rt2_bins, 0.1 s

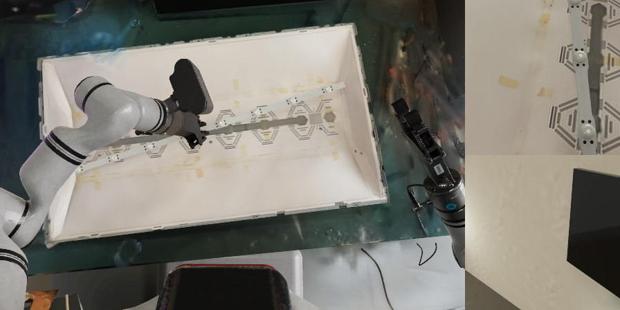R 313 -254 354, 62 58 54, 63 4 -77, 35. L 365 60 55, 12 -35 -93, -95 -30 0, 14. Camera 158 -3 897, 17 0 -98, 0 -100 0

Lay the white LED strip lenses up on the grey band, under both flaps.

0 128 128 128 128 128 128 115 128 128 128 128 128 128 255
